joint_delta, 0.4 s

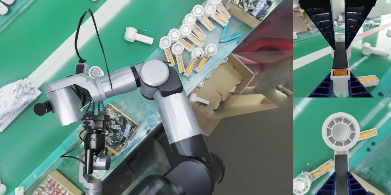R joints -76 -41 55 -94 -62 102 18, 426 -138 190, 21 -21 -96, -69 -72 1, 19. L joints -8 12 -40 -94 15 -1 98, 399 -111 154, 72 -70 -3, -70 -72 0, 23. Camera 213 -247 980, 4 -3 -100, -70 -72 0

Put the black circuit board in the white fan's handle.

R504499505509508489492481 L500500500500500500500477
